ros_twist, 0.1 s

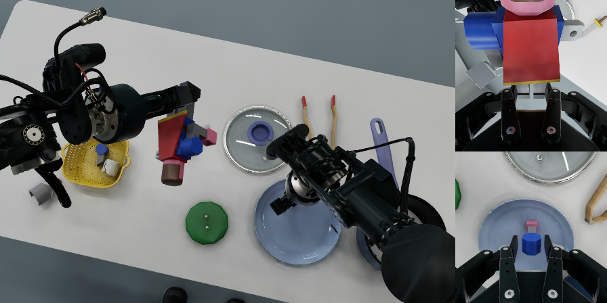R 391 -138 76, -1 1 -100, 71 -70 -1, 43. L 457 98 350, 54 -46 -70, -14 78 -61, 43. Camera 205 -28 992, 27 5 -96, 19 -98 0

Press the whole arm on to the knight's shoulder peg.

right_twist: {linear: {x: -0.008, y: 0.001, z: -0.007}, angular: {x: 0.00, y: 0.00, z: 0.00}}
right_gripper: {position: 0.044}
left_twist: {linear: {x: 0.000, y: 0.000, z: 0.000}, angular: {x: 0.00, y: 0.00, z: 0.00}}
left_gripper: {position: 0.000}
